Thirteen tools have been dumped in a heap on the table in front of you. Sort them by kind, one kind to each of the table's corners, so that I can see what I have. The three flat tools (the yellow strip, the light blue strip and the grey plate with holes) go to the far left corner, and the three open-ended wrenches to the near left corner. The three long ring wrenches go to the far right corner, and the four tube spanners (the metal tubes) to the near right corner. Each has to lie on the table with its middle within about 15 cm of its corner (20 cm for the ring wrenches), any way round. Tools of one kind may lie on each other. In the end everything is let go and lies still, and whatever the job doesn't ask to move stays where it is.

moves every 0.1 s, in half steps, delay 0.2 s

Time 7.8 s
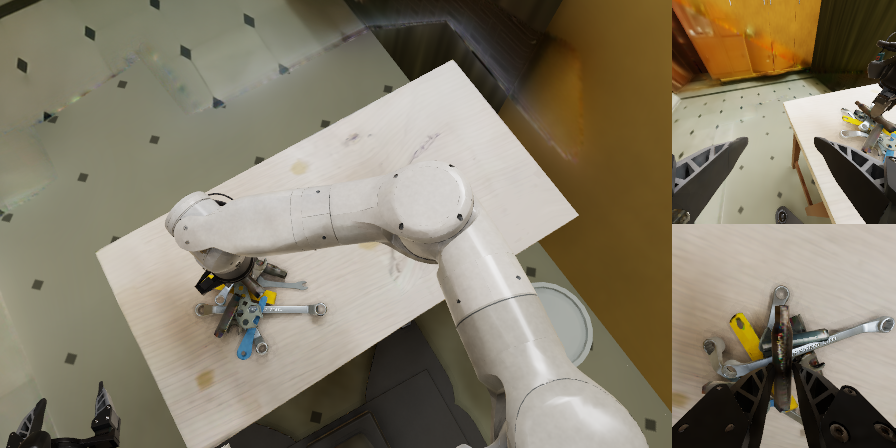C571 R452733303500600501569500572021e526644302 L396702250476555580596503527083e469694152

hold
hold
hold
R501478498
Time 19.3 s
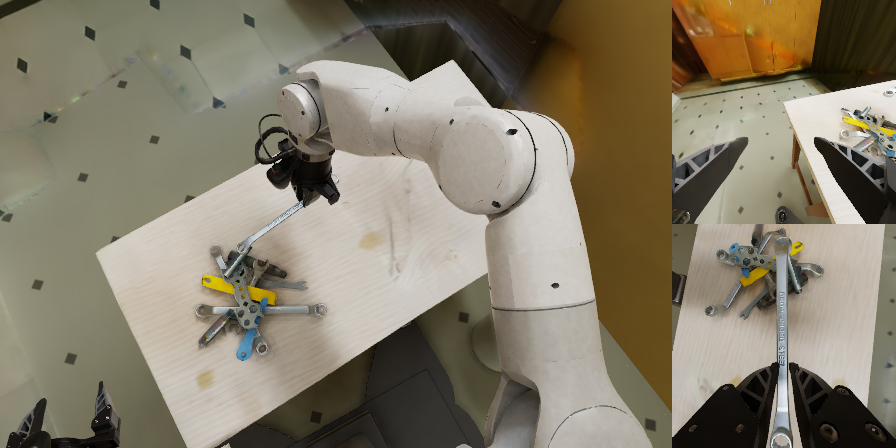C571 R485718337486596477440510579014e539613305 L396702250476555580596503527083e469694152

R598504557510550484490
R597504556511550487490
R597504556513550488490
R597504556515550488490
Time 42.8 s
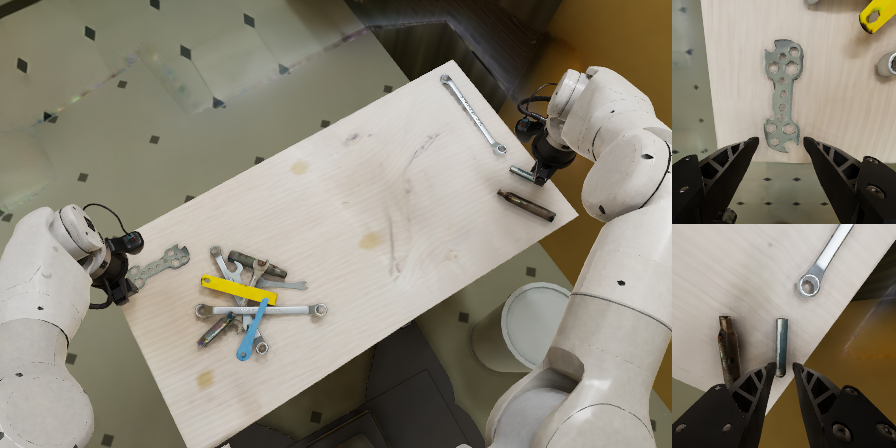C571 R601736357506600497546500589022e581622301 L395736303502600501553500415056e419632238

R382470449498480506511 L501458498
R372488436498476506507 L501474496
R375492435498476506500 L499478497
R375496433496476505500 L499490496
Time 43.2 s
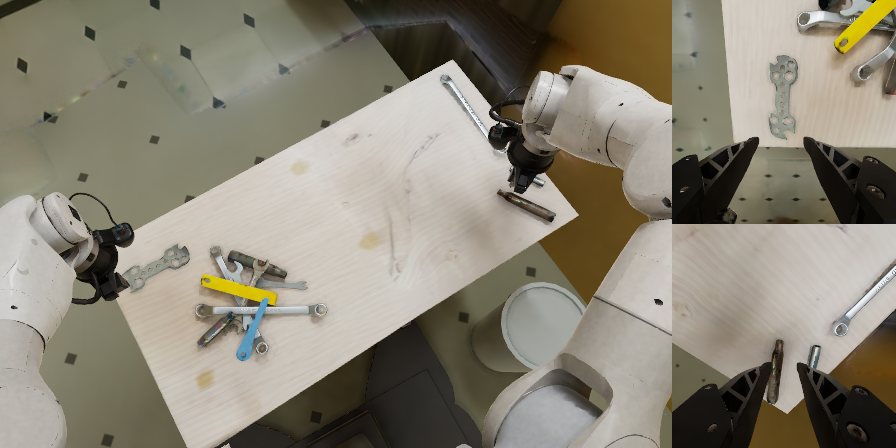C571 R582726348504600497534502594033e582607296 L395726303502600501552500415056e417624236

R372496436496474505500
R372496436497472508500
R374496437497472508500
R375498435498474506500e443482511
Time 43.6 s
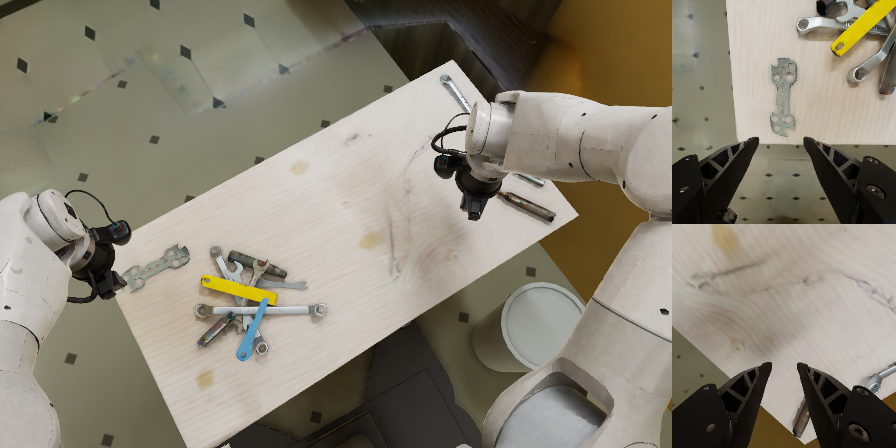C571 R560726337502600496519504598033e578600296 L395724303502600501552500415056e417622236

R375498433498472506500e433484514
R378500432497470503500
R378500432497472503500
R377500434498472506500
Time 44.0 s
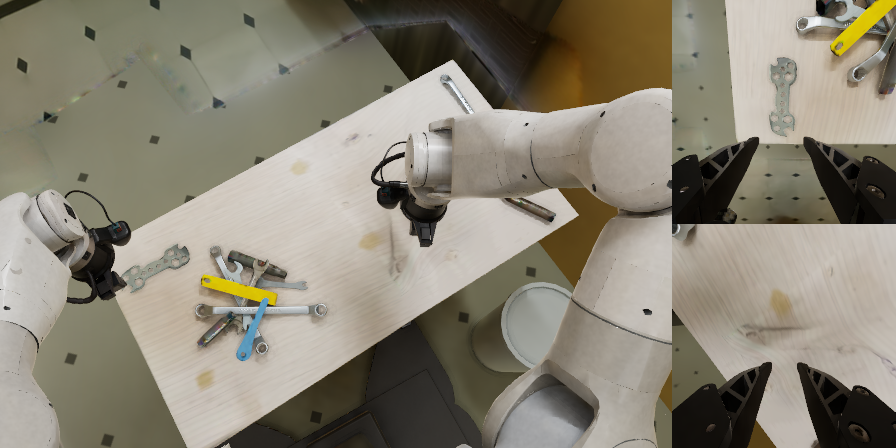C571 R531725324498600495497505600033e566597298 L395724303502600501552500415056e417622236

R377500434498470506500
R380500433498472506500
R380500433498472506500
R379498435501472504500
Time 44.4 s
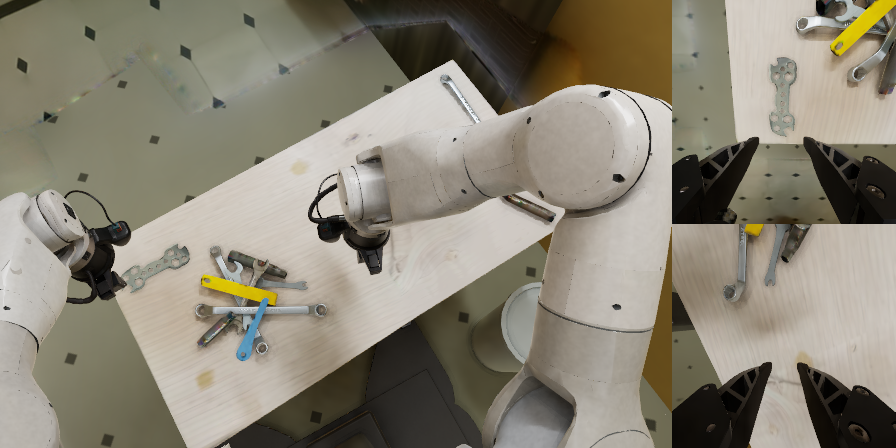C571 R509724313496600494480505598033e554597300 L395724303502600501552500415056e417622236

R377498440501474504500
R376498438500474506500
R378500438500474506500
R378498438501476504500
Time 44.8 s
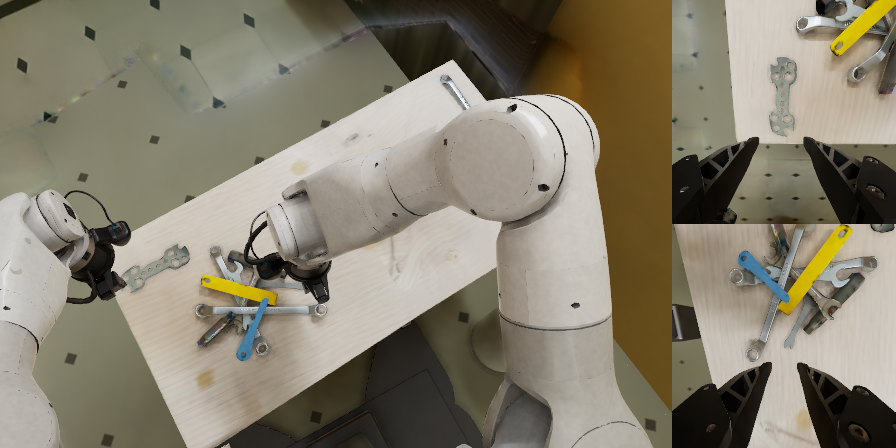C571 R481724299493599492459504591033e535599299 L395724302502600501552500415056e417622236

R377498440501478504500
R379502441500478506500
R382506444502480505500
R411524457501484504500
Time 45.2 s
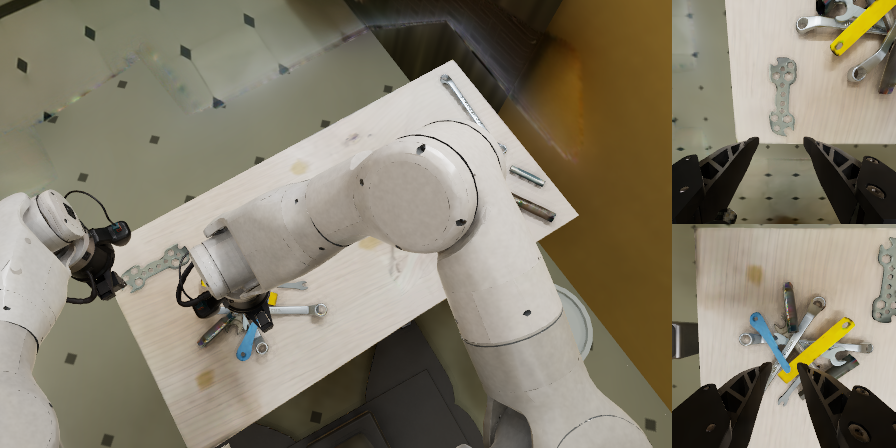C571 R456723287491599491444502583033e517604294 L395724302502600501552500415056e417622236

R439540469501488504500
R472544488500494500500
R491538495
R501528503
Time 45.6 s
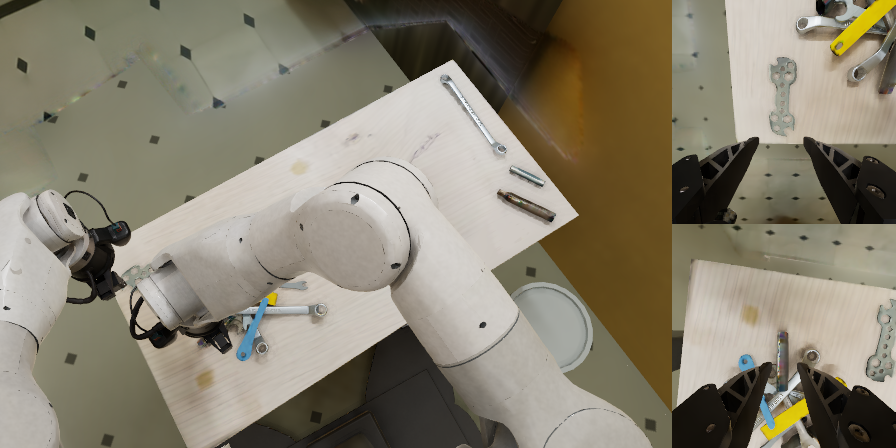C571 R440729279489599490435500576033e504612289 L395724302502600501552500415056e417622236

R502520501
R501510503
R501504503
hold
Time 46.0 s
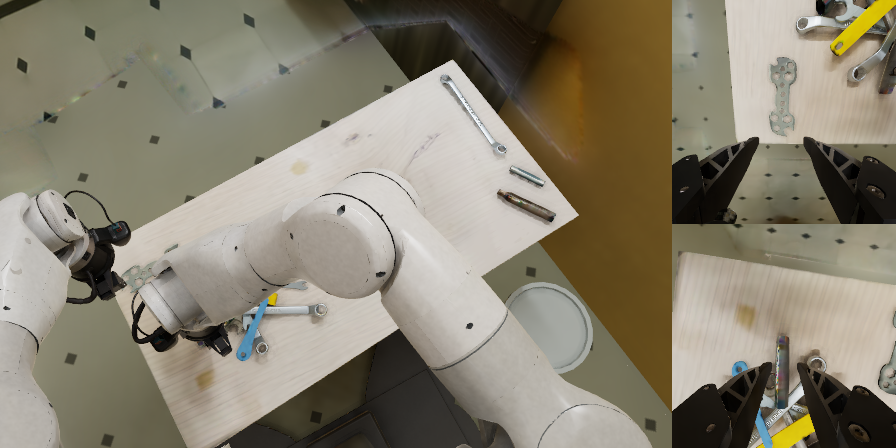C571 R439733278489599490435501576033e502616288 L395724302502600501552500415056e417622236

hold
R499506496502502501500
R497510490502506501500
R500518487
R501524492
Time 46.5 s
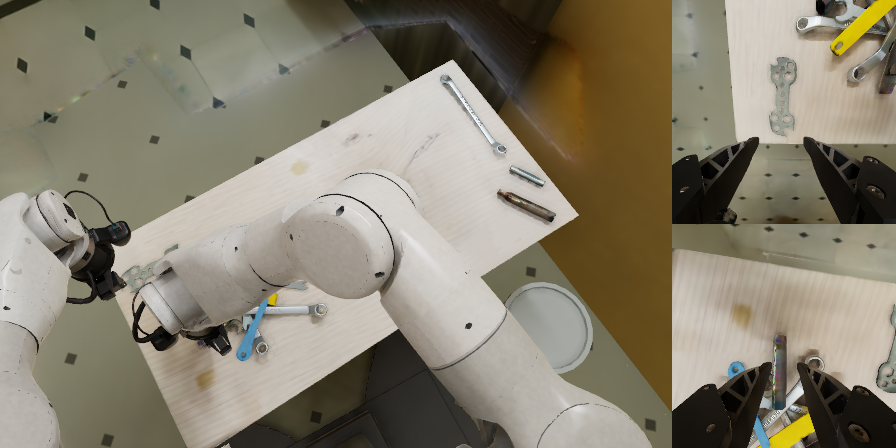C571 R439734279489599492436499577033e502617288 L395724302502600501552500415056e417622236

R500522500
R500516500
R500512500
R500510500e505514508
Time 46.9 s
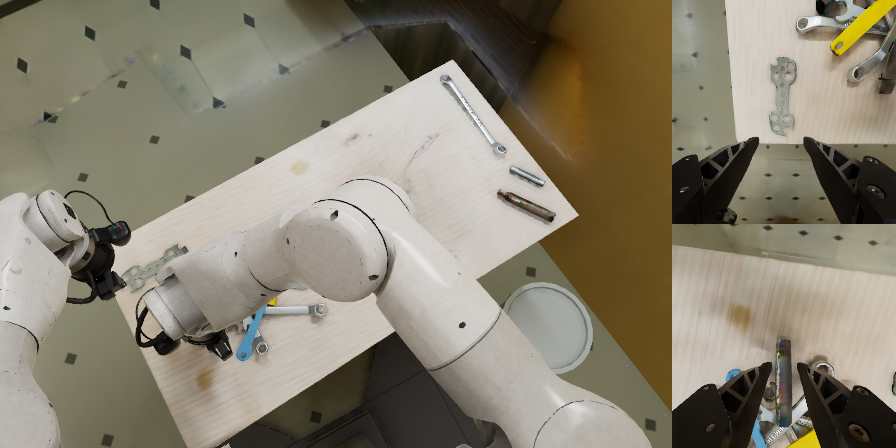C571 R439738277489599491437500577033e501620288 L395724302502600501552500415056e417622236

R499506502500500500466e505512508
R499500497497500501466
R500498500498500499480
R500498500500500500481
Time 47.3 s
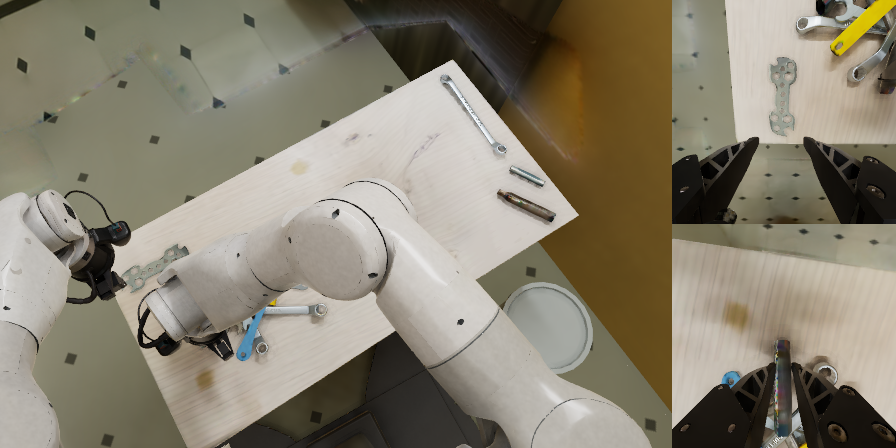C571 R439740277489599492436499577019e501622288 L395724302502600501552500415056e417622236

R499498502500500500481
hold
hold
hold
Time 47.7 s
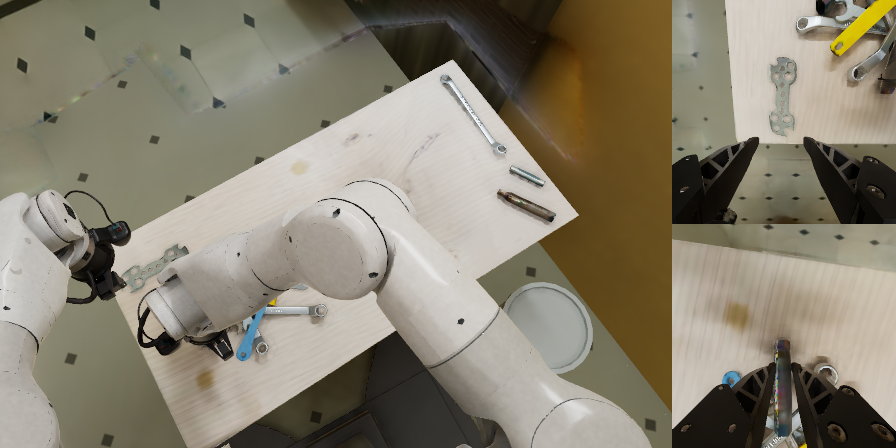C571 R439740277489599491436500577019e502622288 L395724302502600501552500415056e417622236

hold
R500476500
R499454502
R512424507501506503490
R528406510501510503490
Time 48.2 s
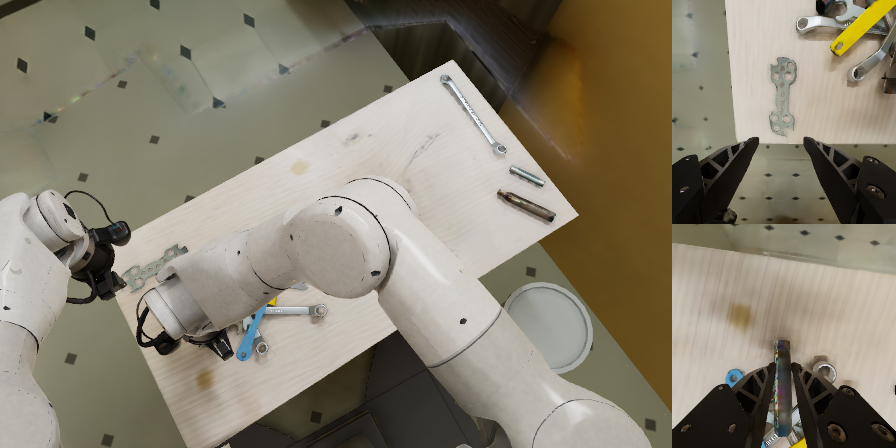C571 R439737277489599491436500577019e503619289 L395724302502600501552500415056e417622236

R571434528501516503490
R608472543503520503490
R634500547502524501490
R631504543502524501490
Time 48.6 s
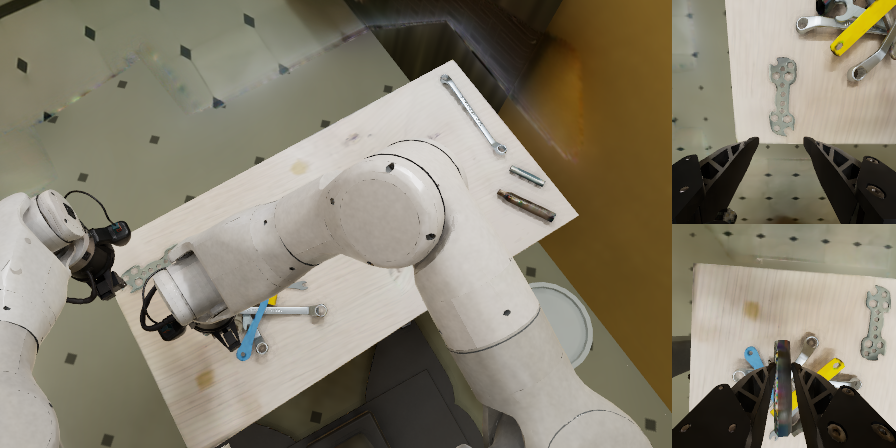C571 R445723281486599493442498582019e512608293 L395724302502600501552500415056e417622236

R631506543501526503490
R630506545501526503490
R632508546499528502490
R630506547501528504490
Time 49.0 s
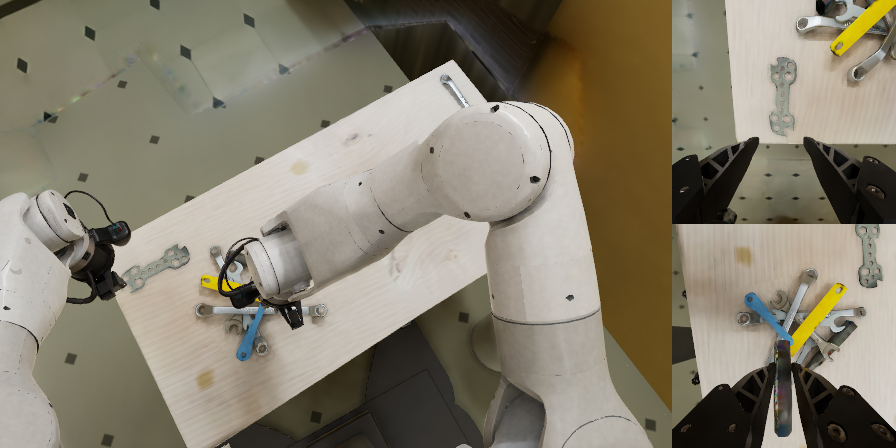C571 R474724293482598498461494592019e537603301 L395724302502600501552500415056e417622236

R630506547500530506490
R628506545500530506490
R628506547500530506490
R628506547500530506490
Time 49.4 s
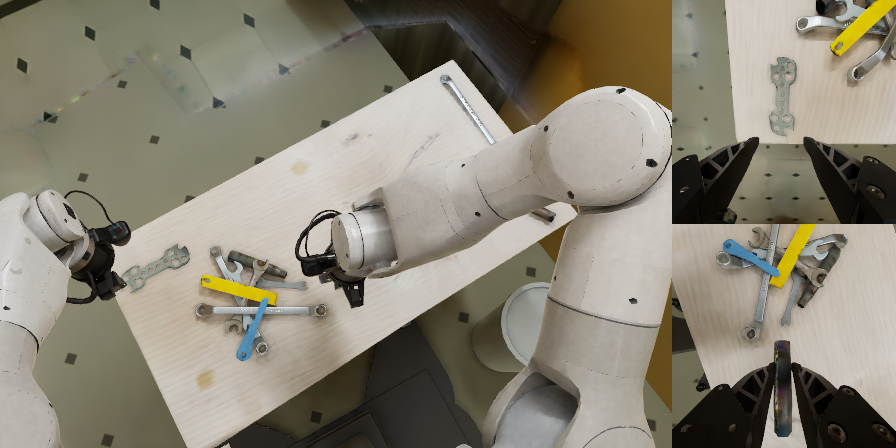C571 R497725302479598502478493597019e560602302 L395724302502600501552500415056e417622236

R628504547500532506490
R627504548499532508490
R626504552499530508490
R631504556500530506490
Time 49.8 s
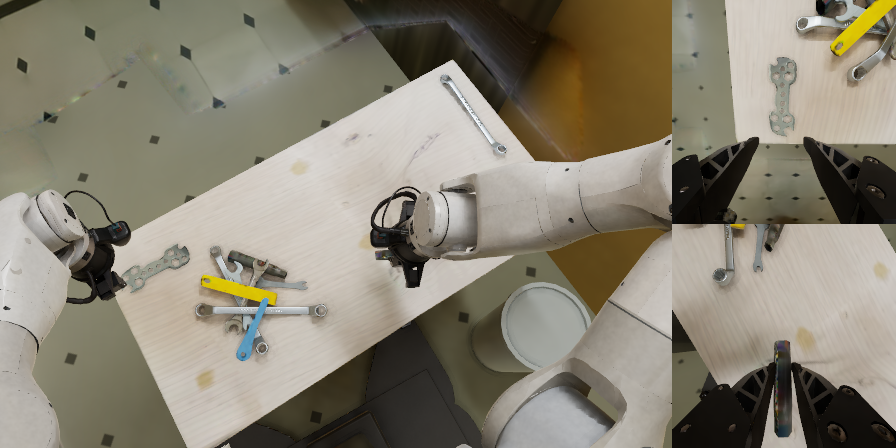C571 R526726313474596508502493600019e586602292 L395724302502600501552500415056e417622236

R631504556500530506490
R633504555500530506490
R635504556500528506490
R635506556500526506490
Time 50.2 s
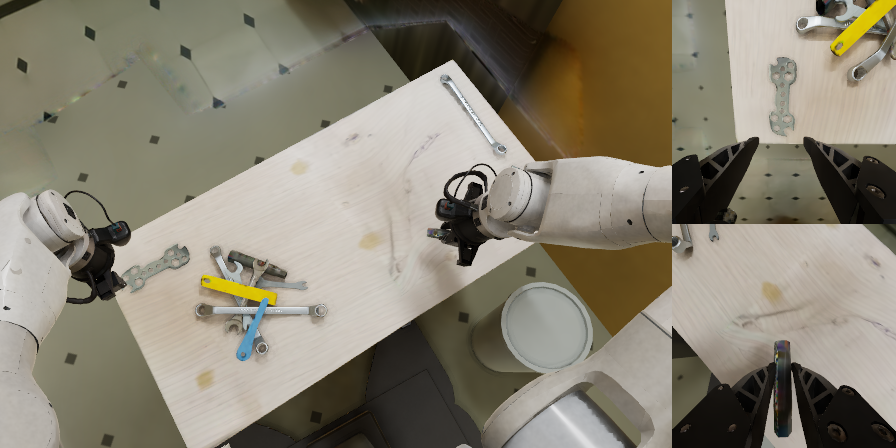C571 R550727323469594512522495597019e595600284 L395724302502600501552500415056e417622236

R631514554498524506490
R630522552498524506490
R597538537499520504490
R565554521499514502490
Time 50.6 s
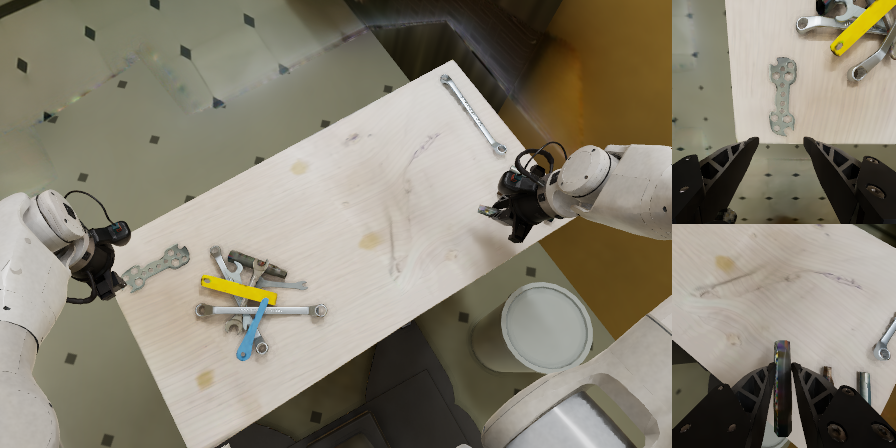C571 R576729334465592517539498592019e598603282 L395724302502600501552500415056e417622236

R527548508499508504490
R512538502
R504526501
R503520499
